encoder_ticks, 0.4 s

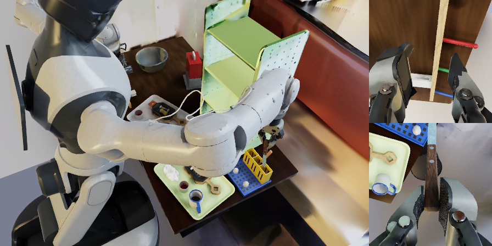R joints -138 43 139 -81 16 -4 78, 484 -356 291, 6 -7 -100, 50 -86 9, 15. L joints 159 -19 -137 -124 74 -55 -36, 211 456 110, 8 6 -99, -100 -2 -8, 35. Camera -40 -735 1077, 31 57 -76, 88 -47 0
478,2532,3628,1127,2235,2002,2936,15,3860,1832,487,643,2887,1424,1634,35

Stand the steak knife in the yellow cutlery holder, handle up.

501,2550,3588,1130,2249,2001,2922,0,3869,1878,509,668,2905,1422,1632,34
